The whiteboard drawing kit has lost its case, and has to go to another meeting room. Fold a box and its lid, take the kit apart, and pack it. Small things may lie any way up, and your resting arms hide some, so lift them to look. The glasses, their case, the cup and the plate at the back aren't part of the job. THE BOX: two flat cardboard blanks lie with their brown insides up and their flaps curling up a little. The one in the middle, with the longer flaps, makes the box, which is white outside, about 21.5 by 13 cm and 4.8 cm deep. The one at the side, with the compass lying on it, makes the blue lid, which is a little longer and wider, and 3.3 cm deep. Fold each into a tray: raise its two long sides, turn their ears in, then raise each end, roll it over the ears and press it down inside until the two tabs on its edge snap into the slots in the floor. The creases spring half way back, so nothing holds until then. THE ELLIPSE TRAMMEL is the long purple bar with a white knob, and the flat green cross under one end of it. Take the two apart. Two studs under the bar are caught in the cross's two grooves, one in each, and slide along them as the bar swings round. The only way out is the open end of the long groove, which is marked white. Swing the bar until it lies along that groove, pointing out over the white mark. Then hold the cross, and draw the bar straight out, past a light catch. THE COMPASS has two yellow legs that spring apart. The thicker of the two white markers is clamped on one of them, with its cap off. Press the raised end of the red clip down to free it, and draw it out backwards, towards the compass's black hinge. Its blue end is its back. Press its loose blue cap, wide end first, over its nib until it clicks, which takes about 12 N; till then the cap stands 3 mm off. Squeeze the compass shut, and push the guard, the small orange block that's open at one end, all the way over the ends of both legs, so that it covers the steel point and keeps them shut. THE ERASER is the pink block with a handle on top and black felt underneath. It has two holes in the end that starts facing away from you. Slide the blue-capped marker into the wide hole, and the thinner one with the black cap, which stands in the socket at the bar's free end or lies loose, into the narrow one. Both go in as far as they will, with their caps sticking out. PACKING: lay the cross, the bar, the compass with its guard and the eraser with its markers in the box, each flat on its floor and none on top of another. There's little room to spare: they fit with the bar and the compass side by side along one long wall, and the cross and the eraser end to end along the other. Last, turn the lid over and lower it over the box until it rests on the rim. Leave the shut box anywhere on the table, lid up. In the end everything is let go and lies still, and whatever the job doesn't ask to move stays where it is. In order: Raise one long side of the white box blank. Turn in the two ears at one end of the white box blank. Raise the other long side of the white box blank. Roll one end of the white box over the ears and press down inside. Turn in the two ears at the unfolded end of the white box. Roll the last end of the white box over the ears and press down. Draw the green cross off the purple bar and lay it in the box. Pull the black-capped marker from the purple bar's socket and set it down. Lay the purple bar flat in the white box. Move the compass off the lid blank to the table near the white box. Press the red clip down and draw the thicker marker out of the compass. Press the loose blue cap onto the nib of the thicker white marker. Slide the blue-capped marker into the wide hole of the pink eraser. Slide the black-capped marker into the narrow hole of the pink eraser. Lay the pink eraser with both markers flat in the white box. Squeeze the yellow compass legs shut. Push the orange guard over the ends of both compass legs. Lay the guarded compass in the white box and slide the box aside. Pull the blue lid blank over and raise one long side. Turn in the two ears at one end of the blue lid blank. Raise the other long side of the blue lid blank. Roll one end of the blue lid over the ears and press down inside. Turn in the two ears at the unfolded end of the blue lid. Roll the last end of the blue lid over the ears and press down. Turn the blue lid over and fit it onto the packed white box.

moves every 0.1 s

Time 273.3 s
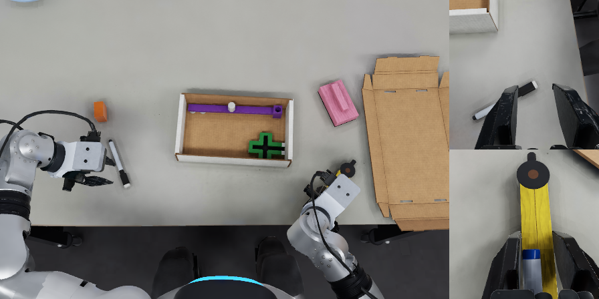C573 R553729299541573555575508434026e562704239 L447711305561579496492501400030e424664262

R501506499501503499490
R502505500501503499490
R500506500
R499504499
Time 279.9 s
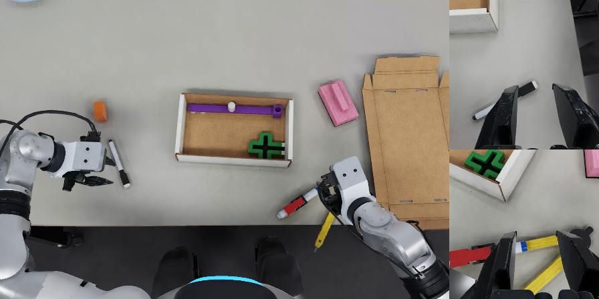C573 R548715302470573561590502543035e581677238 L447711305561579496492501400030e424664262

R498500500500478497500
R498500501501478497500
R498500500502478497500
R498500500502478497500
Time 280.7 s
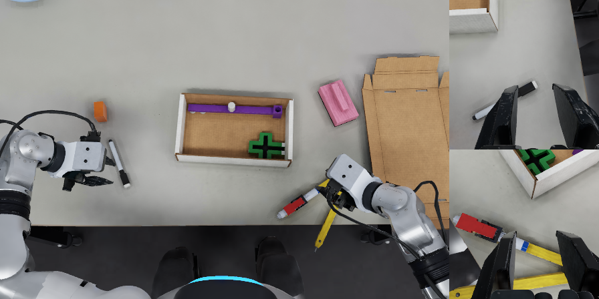C573 R546714301445573539554496584035e582672241 L447711305561579496492501400030e424664262

R500502497502478497500
R499502497502478498500
R499502496502478498500
R499502496502478498500
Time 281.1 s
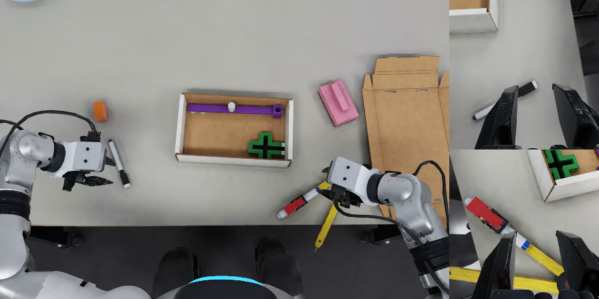C573 R545715300437574525529493595035e581673245 L447711305561579496492501400030e424664262

R500502496503478498500
R500502496503478499500
R500501496503478499500
R500501495503478498500
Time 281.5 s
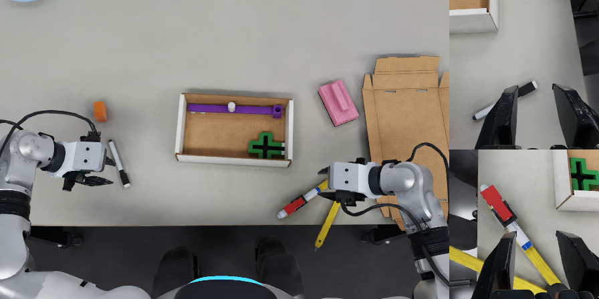C573 R545715299433574509502489599035e580677249 L447711305561579496492501400030e424664262

R500501495503478498500
R500501495503478499500
R500501496504478499500
R500501496504478499500
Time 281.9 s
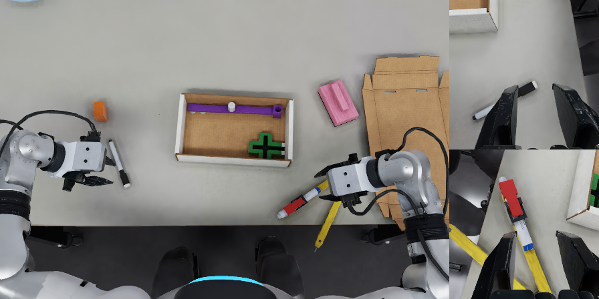C573 R544716298433574494475486596035e577679255 L447711305561579496492501400030e424664262

R500501496504478498500e493493519
R500501496503478499500e494484522
R500501495501485500500
R500502495499494501500
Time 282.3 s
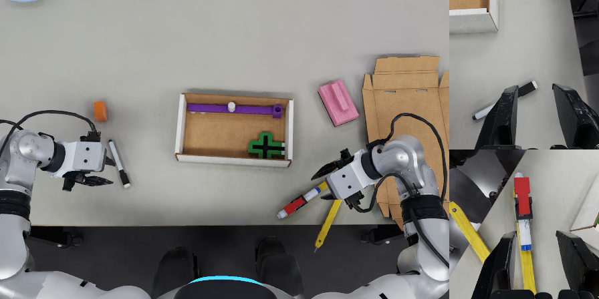C573 R544716297438576482454483587035e575676261 L447711305561579496492501400030e424664262

R501500497
R500497501
R499497501
R499497501
R499497501
R499497501
R499497501
R499497502
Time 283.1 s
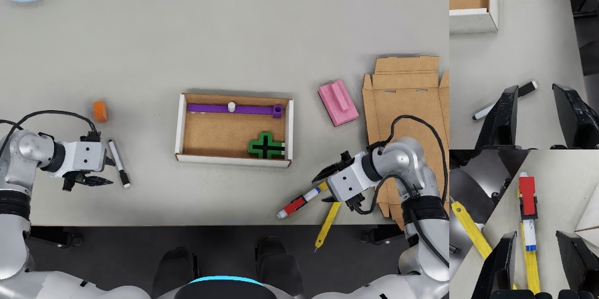C573 R545717296438576481454483587035e576676261 L447711305561579496492501400030e424664262

R499497501
R499497502
R499497502
R499497502
R499497501
R499497501
R499497502
R499498502
R499497502
R499497502
R498497501
R498497502
R498497502
R499498502
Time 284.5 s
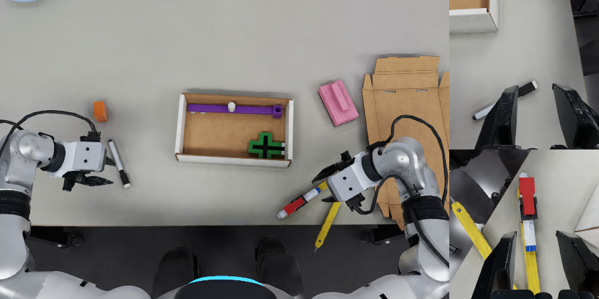C573 R545716296438576481454483587035e575676261 L447711305561579496492501400030e424664262

R499498502
R496507499501496504500
R494515498502492507500
R495514498502492506500
R498513498501494504500
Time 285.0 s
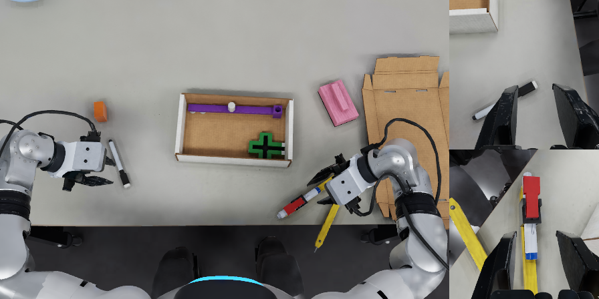C573 R543721296435572478448479583035e573679264 L447711305561579496492501400030e424664262

R497512498501495504500
R497511499501496504500
R498509501501498502500
R499508502
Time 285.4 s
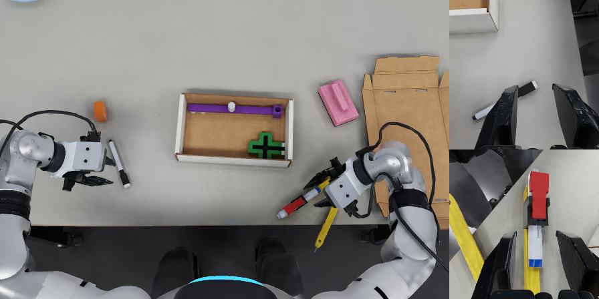C573 R542725295433570475445476580035e570680267 L447711305561579496492501400030e424664262

R499506502
R499505503
R498505504e492500509
R498505504e491500509
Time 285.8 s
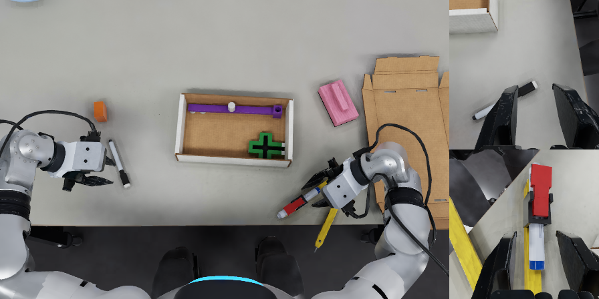C573 R541728295433570475445476580035e568682268 L447711305561579496492501400030e424664262

R499503502500500500465
R500501501500500500465
R500499502500500500481
R500499502500500500488
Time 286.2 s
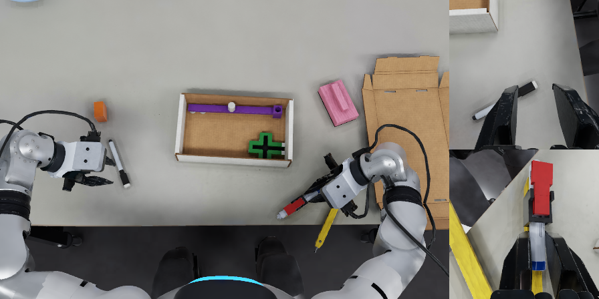C573 R541728295433570475445476580012e567682269 L447711305561579496492501400030e424664262

R500499502500500500489
R500499502501500500489
R500499502
R500499502
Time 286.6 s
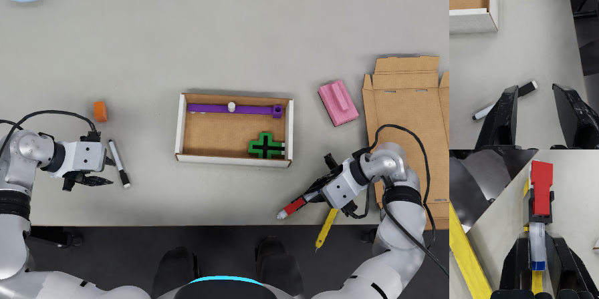C573 R541728295433570475445476580012e567682269 L447711305561579496492501400030e424664262

R500499502
R500499502
R500499502
R500499502
R500499502
R500499502
R500499502
R500499502
R500499502
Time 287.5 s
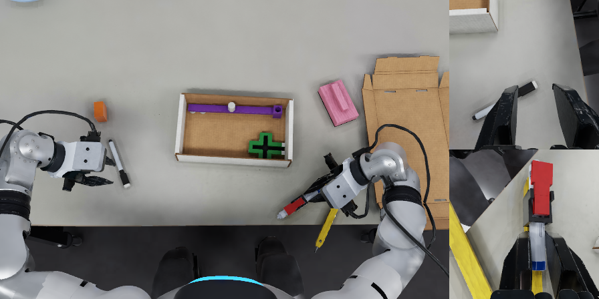C573 R541728295433570475445476580012e567682269 L447711305561579496492501400030e424664262

R500499502
hold
hold
hold
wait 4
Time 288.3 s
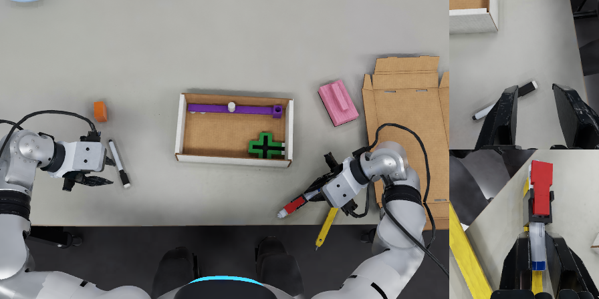C573 R542728296433570475445476580012e567681269 L447711305561579496492501400030e424664262

R498492500500503500490 L508500500500501500470
R496485500500506500490 L515500501500502499470
R488487498499510499490 L520500502499502499485
R477492499498512501490 L521501502499502500500
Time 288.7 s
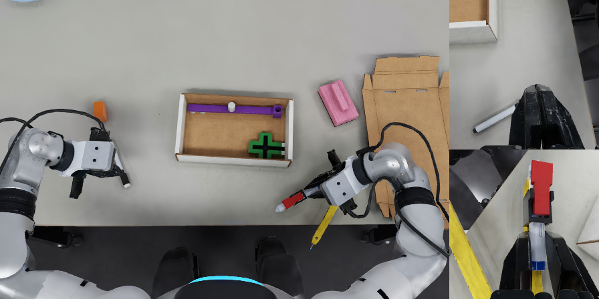C573 R540723297431570483454475585012e572675266 L452710305562578495490501400000e424663262

R471498500498515500490 L521501502
R467500503499516501490 L521501501500503500500
R467501504500517500490 L521501502
R467501504500518500490 L521501502500503500500
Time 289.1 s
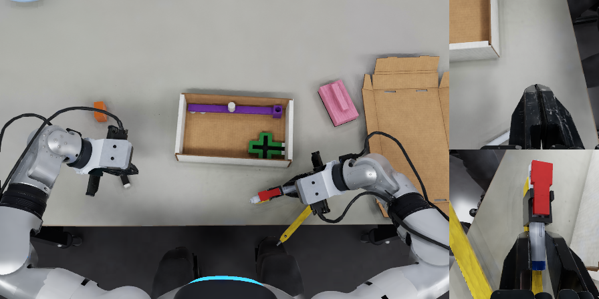C573 R528723298428569497473476593012e575670263 L460711306562578493488501401000e425663264

R467501504500518500490 L521501502
R467500504501518500490 L521500502500502500500
R468499505501518500490 L521500502500502500500
R467499505500518500490 L521500503500502500500
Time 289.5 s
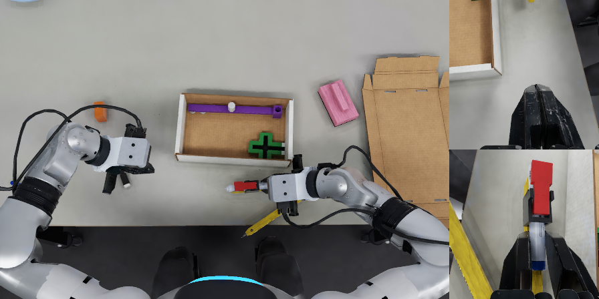C573 R517723300429569513494476597012e575669264 L467711306562578491486501401000e426664266

R467499505500518500490 L521500503500502500500
R467499504500518500490 L521500502500502500500
R471500504501517501490 L521500502500503500500
R474501505501515501490 L521500502
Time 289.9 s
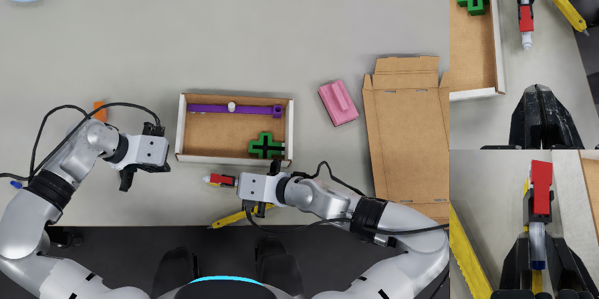C573 R506725302433569527515477596012e571672268 L474711307562577490483500401000e429664270

R485505505502509500490 L521500503500502500500
R493509503501504500490 L520501503500502499500
R498505503 L513500502
R498503502502500503490 L511500502
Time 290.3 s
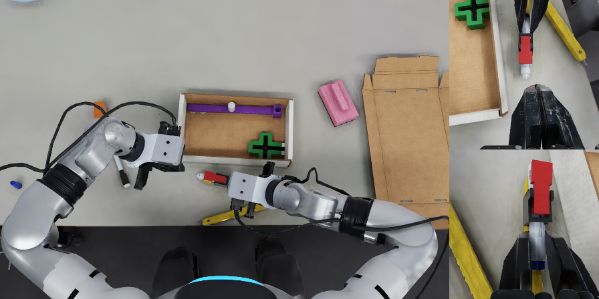C573 R504728303436570531521478595012e569675270 L480712307563577488481500402000e431665273

R497501501503500505490 L512500502501501500500
R497501501503499506490 L513500502
R497499501503499504490 L509500501
R498499501503499503490 L507500501
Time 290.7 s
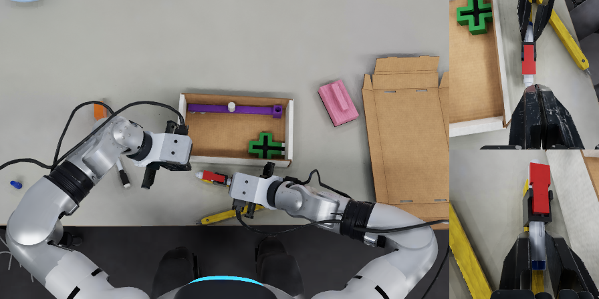C573 R503728303432566532522477595012e569677269 L483712308563577488481500402000e432666274

R499499500502499503490 L508499501501502500500
R499499500502499504490 L510499501
R499499499502499504490 L510499501
R499499499502500504490 L508500502500501500500
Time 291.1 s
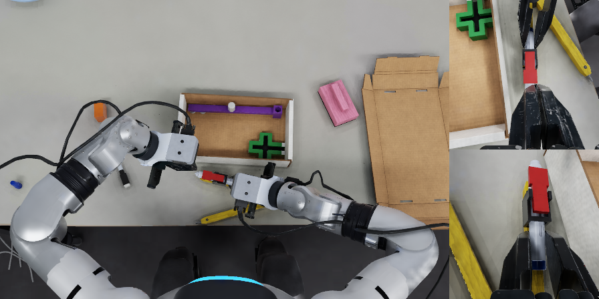C573 R503728303429563533523477594012e570677268 L486713308562577487479500402000e433666275

R499500499502500503490 L506499501
L503498501
L501498501
L502498501
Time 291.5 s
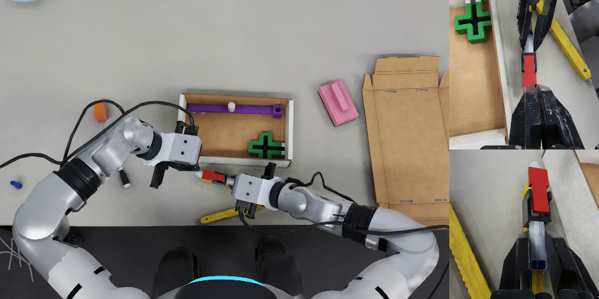C573 R503728303429561534524476594012e570678268 L487713307562577486479500402000e434666276

L502498501
L502498501
L502498501
L502498501
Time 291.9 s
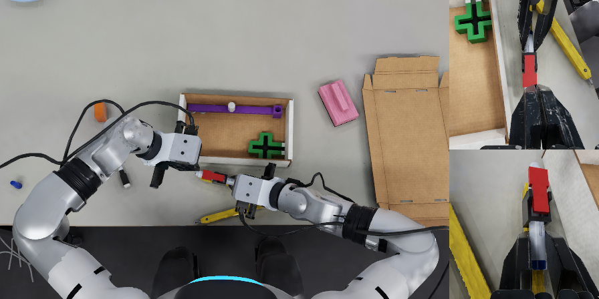C573 R503728303428561534524475594012e570678267 L487713307562577486479500402000e434666276

L502498501
L502498501
L502498500
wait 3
L505509500501501500500
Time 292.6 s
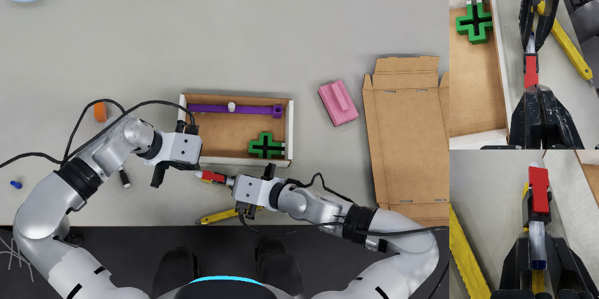C573 R503728303428561534524475594012e570678267 L488713308563577486479500402000e434667276

L509518499
L507516500501502500500
L504515500
L504515501
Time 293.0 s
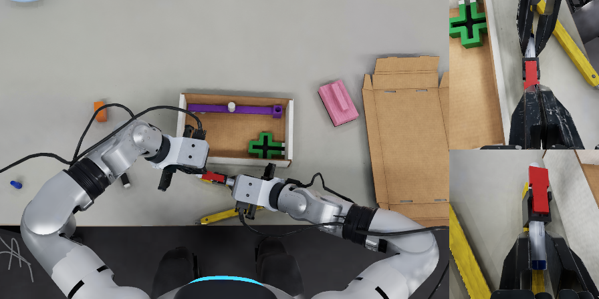C573 R503728303428561534524475594012e570678267 L491718307563576485477500403000e436669277

L504514500
L502511500
L500510500
L499508500
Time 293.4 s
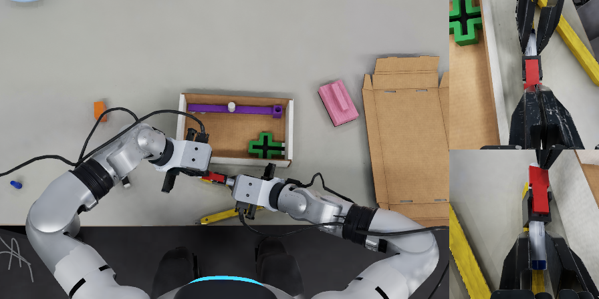C573 R503728303428561534524475594012e570678267 L491721307563576485477500403000e437671278

L499507500
L499508500
L500508499
L499508500
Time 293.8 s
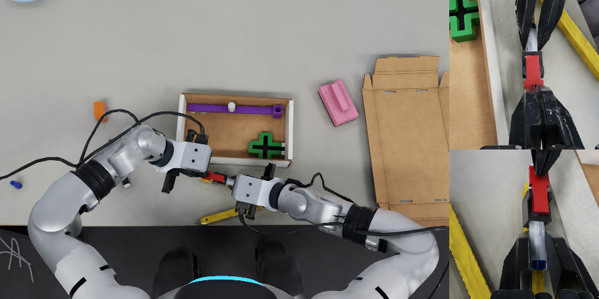C573 R503728303428561534524475594012e570678267 L491723307563576485477500403000e437672278

L499508500
L498509500
L497508499
L497507499
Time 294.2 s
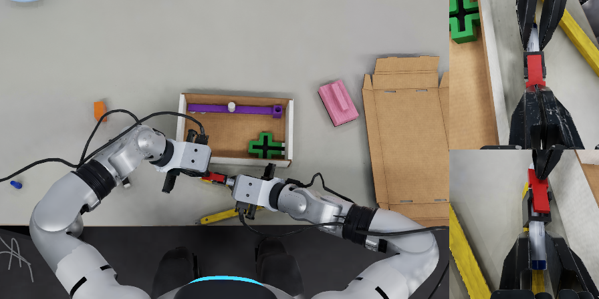C573 R503728303428561534524475594012e570678267 L492724307564575485476502403000e437673278

L497507499
L497506499
L497506499
L497506498
L497506498
L497506498
L497507499
L496508500
L496510500
